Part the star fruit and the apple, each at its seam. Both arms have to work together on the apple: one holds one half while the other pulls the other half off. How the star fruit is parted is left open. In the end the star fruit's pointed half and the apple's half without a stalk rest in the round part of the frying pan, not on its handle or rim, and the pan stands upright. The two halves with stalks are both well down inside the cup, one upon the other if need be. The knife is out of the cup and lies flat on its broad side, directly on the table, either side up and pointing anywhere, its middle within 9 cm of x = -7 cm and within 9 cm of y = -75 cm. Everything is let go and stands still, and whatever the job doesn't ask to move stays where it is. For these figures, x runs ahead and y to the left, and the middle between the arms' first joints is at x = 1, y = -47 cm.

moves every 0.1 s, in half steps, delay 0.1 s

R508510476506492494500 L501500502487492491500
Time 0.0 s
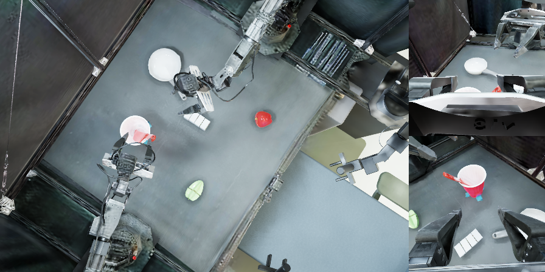C584 R476810305423554466465508593061 L449801280523535591404493527062

R517520449513482487500 L504498502475486483500
R522518424516476485500 L506490506468482480500
R526514412512474482500 L509484506468480480500
R522506431507482488500 L506484506480486487500
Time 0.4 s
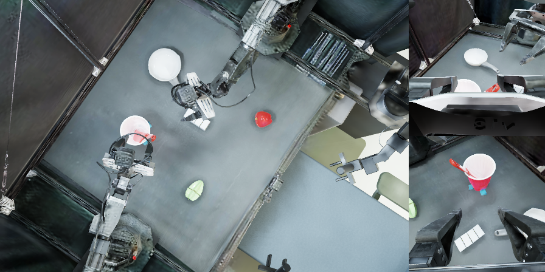C584 R478815299431564466456501590061 L449803280519547586402505519062

R522506431506482487500 L506482506481486489500
R522508424510478486500 L505484508477484486500
R522502434507482488500 L507482507482488488500
R524504430507480486500 L504486509481486489500
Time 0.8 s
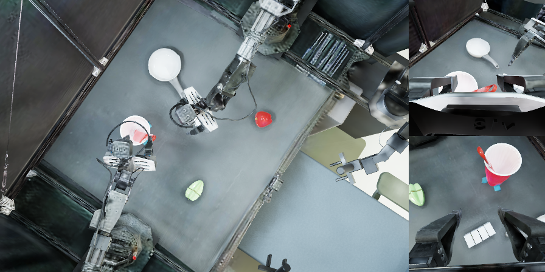C584 R482819288441572464445497584061 L450802280515559579401515508062

R526506422511478484500 L503484512478482488500
R522504431509482487500 L503484512482484490500
R524502427509482487500 L504484509482484490500
R525502420510478486500 L502486511478482488500
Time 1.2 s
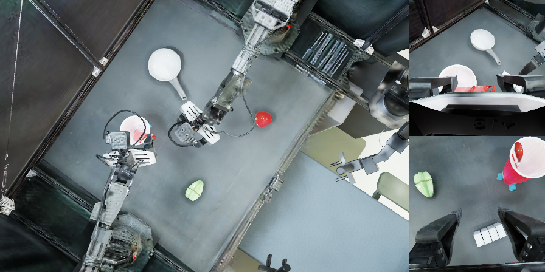C584 R485823279452580465436495576061 L450802281511569572402521495062

R521500429507482488500 L504486509482484490500
R524500427505482490500 L503488508482484490500
R523502418507482488500 L501486509482482490500
R523502418507482488500 L501486509482484490500
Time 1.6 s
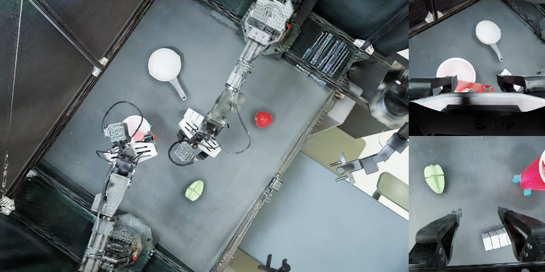C584 R487827269463587467427495568061 L450803281509578562405525482062

R529506419505484490500 L503484508477480491500
R530500417500486493500 L500484507474476488500
R535504418500488496500 L499484506468472487500
R536502422498490497500 L498486504471474488500
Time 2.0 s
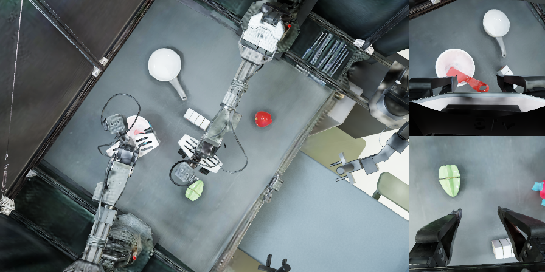C584 R490833257472591470422496562061 L452803282507587549410526466062

R528492439496492498500 L498486504480482491500
R521486448494494502500 L499484506486484493500
R517486453494496502500 L499484506486486493500
R517486456494496502500 L498484504487486494500
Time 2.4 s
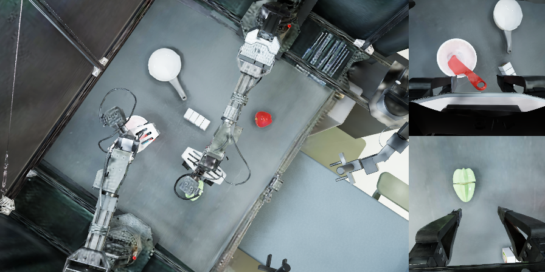C584 R494837249475592471420497559061 L452803281507593536415524453062

R518482458492498503500 L496484505490488495500
R517480463492498503500 L496484505492490495500
R514476470492498503500 L494484506498492497500
R511470476492498503500 L496484505488486496500
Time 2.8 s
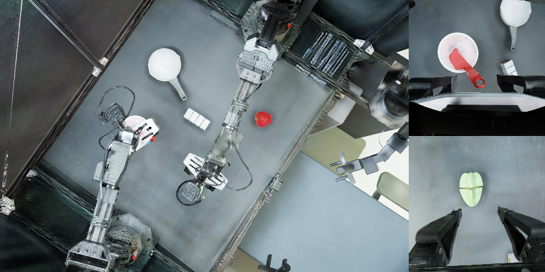C584 R495839245475592471419496559061 L453803281507596528418522446062

R508470483492498503500 L499484503476480492500
R508468483491498501500 L501484502469476489500
R506470484494500502500 L501484502466474488500
R508468483492498503500 L501482502465476489500
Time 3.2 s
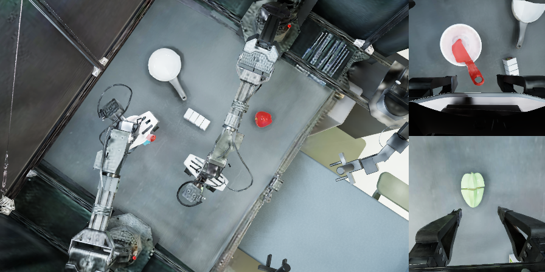C584 R495839245475592471419496559061 L454803281509599513426516435062

R506470487494498502500 L501486502464478488500
R508468483492498503500 L498486504464478488500
R509470485492498503500 L498488504462478489500
R508468483492498503500 L501486502460482490500
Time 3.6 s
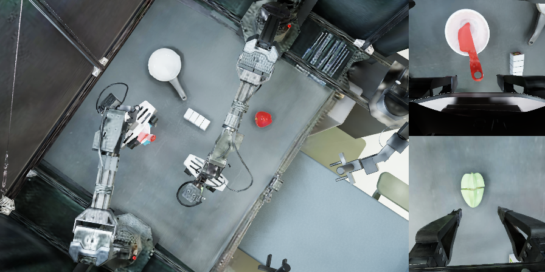C584 R495839245475592471419496559061 L455804281515598490436502423062

R509470485492498503500 L501484502461484492500
R509470485492498503500 L498484501477490494500
R509470485494498502500 L494480502492494495500
R507470486493498500500 L496480500
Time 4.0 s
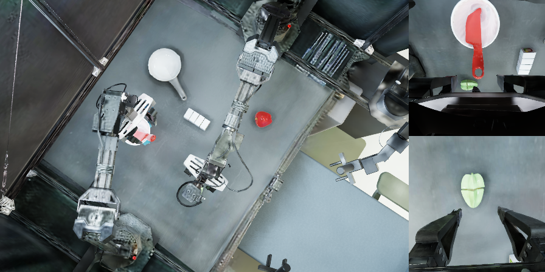C584 R495839244475592471419496559061 L455805282521593471441488420062

R509470485494498502500 L496482500
R508468483492498503500 L494482502
R505468485492498503500 L494482502
R506470484492498503500 L494480502
R507468486492498503500 L494480502
R507468486492498503500 L493482500
R506470487492498503500 L496482500
R506470487492498503500 L494482499
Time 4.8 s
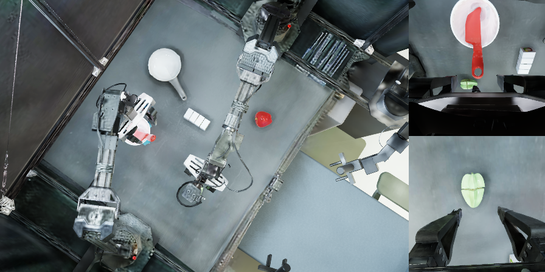C584 R495839244475592471419497559061 L456805282521593470441488420062

R507468488494498502500 L494482502
R509468487494498502500 L494482502
R509470487494498502500 L494482502
R507470486492498503500 L494482502
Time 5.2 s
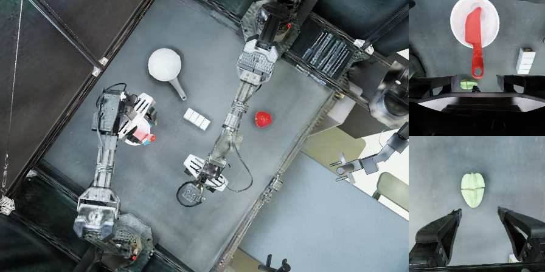C584 R495839244475592471419497559061 L456805282521593470441488420062

R505468485492498503500 L494482502
R506468487492498503500 L494482502
R507468486492498503500 L496482500
R507470486494498502500 L497486499
R507470486494498502500 L499488498
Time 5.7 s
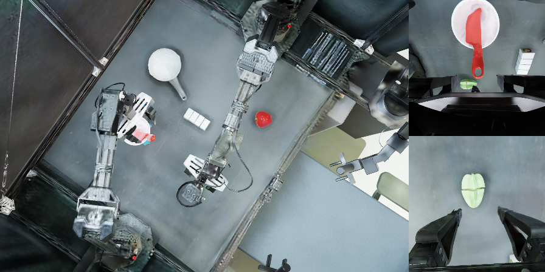C584 R495839244475592471419497559061 L455804282521593471442488419062

R509470487494498502500 L501488497
R507468486492498503500 L499488498
R506468484492498503500 L499488498
R508468483492498503500 L499490498
R506470487492498503500 L499488498
R507478474492496503500 L505512492503498501488
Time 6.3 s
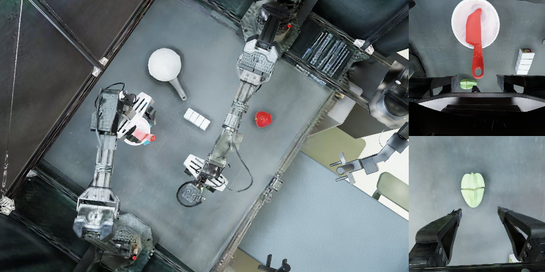C584 R495839244475592471419496559061 L455804282521593471442488419062

R505486463492494503500 L510534486503500501488
R502498456492494503500 L511548481503500501493
R501502457492494503500 L516546480
R500508460492496503500 L516536480
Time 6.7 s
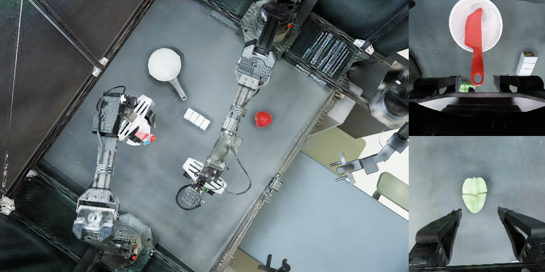C584 R494843241475592471419496558061 L455811281522593472445488418050

R498512461491496501500 L516530480
R494506466492498503500 L514526481
R496498467492498503500 L512524482
R495490470492498503500 L510512486
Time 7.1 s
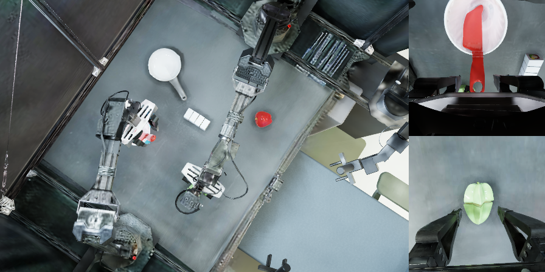C584 R493851238476592471418496557061 L457817279522593472445488417050

R493488474491498501500 L507502488
R496478479492498503500 L505496490
R500470481491498504500 L506494491
R498464482491500504500 L506492491
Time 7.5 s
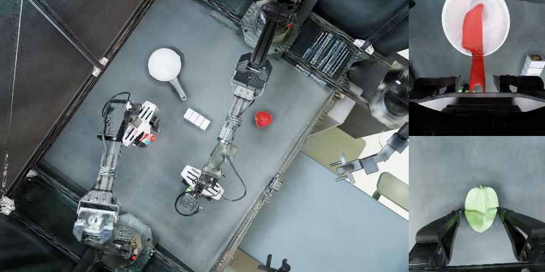C584 R493854236476593471418496557061 L457819279522593472445488417050

R501464483492500503500 L506492491
R499466487492500503460 L506492491502506499460
R502464484491500501460 L506494491502506499460
R500464486492500503460 L506492491502504499464
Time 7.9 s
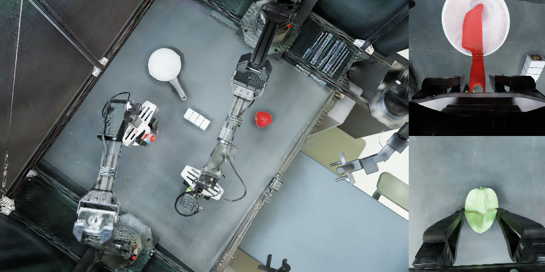C584 R493854236476592470418496556045 L457819279522593472445488417030

R500466486492500503460 L506494491503504501478
R500466486492500503461 L506494491502504499478
R503466486491500501461 L506492491502504499478
R500466486491500501490 L506492491
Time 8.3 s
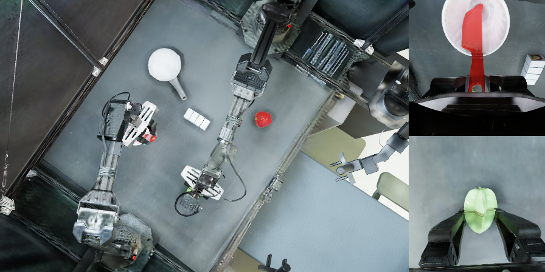C584 R493854236475592470418496556040 L457819279522593472445488418023

R500464486492500503490 L506494491
R503434486492500503490 L505460492
R503404486492500503490 L505428492
R506362491483502511490 L506388494
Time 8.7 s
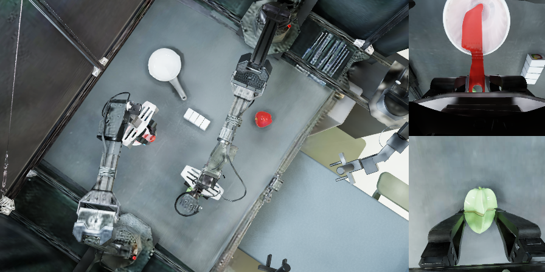C584 R493853237476593471418496557040 L457817278522593471444488418023

R513332494473504517490 L507364496
R517356489475502516490 L507402496
R532390498474498515490 L507416496
R545418514474496515490 L507418496
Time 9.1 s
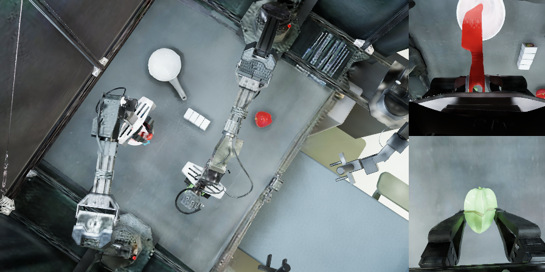C584 R493838238469589466420495559040 L457799278522593471444488418023

R540416515472496516490 L507422496
R552420521469492515490 L517448504509514499490
R562432534468490516490 L524472511513524499490
R556440528470490512490 L525488510512524500490
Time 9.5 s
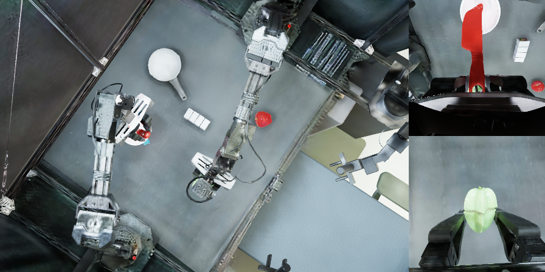C584 R499833243463582456420496559039 L458788279522594474442492419023

R554438525469492515490 L529506512515528497490
R552442526469494518490 L532524520519536497490
R554442525470492519490 L537532524524540496490
R553444520471490518490 L540538522524542496490
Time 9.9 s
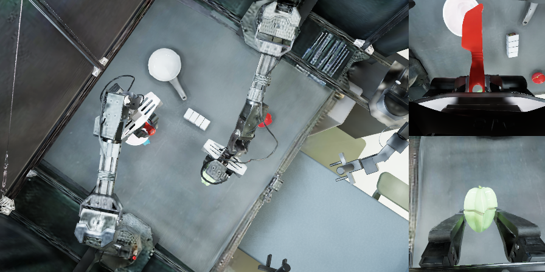C584 R505829249458573446420498560039 L461788281520596480431500428023

R545452521476492518490 L542540521524542496490
R542454521478492517490 L539538520525542498490
R541454519480492517490 L538534518527542497490
R542454518480492517490 L539532520527542497490
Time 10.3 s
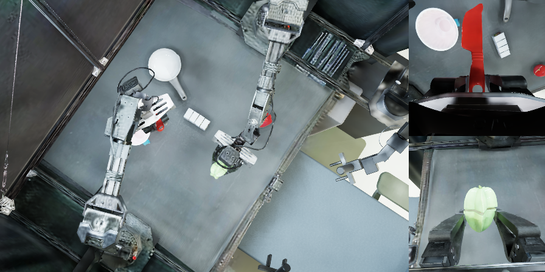C584 R512825253453561436420500559039 L467795286519598490416511447023

R546456523479492519490 L538530518526542495490
R546458527477492520490 L540526517527542494490
R554452536470494524490 L538526518528540496490
R564450544465494527490 L540522517528540496490
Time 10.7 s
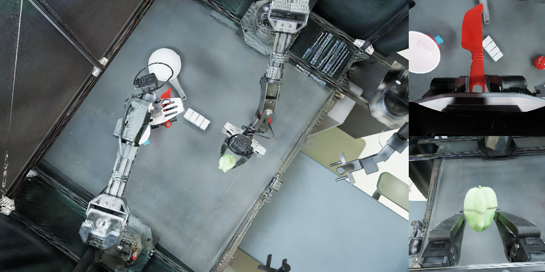C584 R519821259449548429419501558039 L473802291520598500405520474023

R550456530474494522490 L530510509519528497490
R553456530474494522490 L529508508519528497490
R554454539469498522490 L529512512523532495490
R549458532471496518490 L527508509519528497490
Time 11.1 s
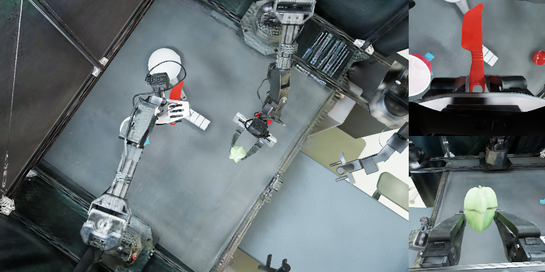C584 R526816266445530422418499558039 L477807294523597508403523494023

R542448518471494518490 L533510510521530496490
R531434508468496521490 L538514514523536495490
R509428485474498515490 L543520515527540494490
R492430462482498509490 L544524517527540494490
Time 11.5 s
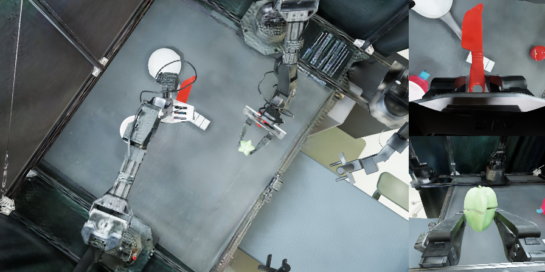C584 R532809268444512418418498557039 L481811298527595515404524515023

R487450465491498504490 L544528517527542494490
R490468480494500502490 L545528518527542494490
R499480491 L545532518526540495490
R501484494 L544538517526540495490
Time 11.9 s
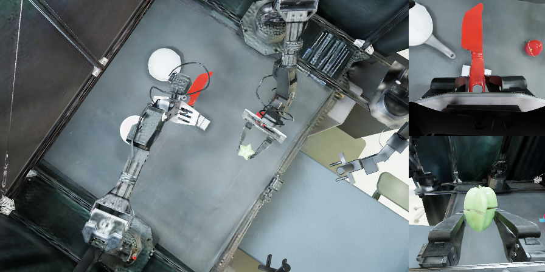C584 R530804265444508417417499556039 L487815302534591524412522541023

R503482493 L544538517525542494490
R505482492 L545538518523540495490
R503484493 L545536518523540495490
R503484493 L544536517525540494490
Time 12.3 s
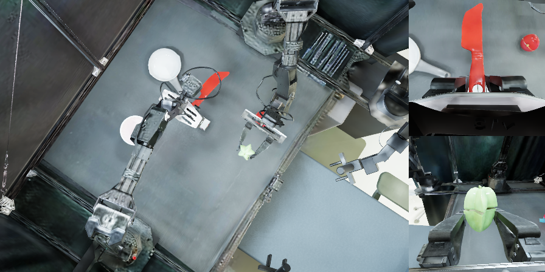C584 R530804265444508417417499556039 L493820306543586528425516564023

R503482493 L550538518525540494490
R501482494 L552538521522540493490
R503484493 L562538529520534494490
R504484495 L569532541518528495490
